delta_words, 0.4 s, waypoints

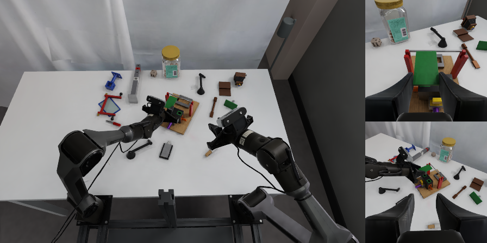R 113 614 346, -49 55 67, 81 2 58, 31. L -59 821 547, 37 48 79, 91 -2 -42, 37. Camera 951, 1 87 50, 100 -1 0

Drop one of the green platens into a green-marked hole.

R right 0 tipaway 0 open 1 L left 3 down 13 near 2 tipnear 1 tipleft 1 close 37
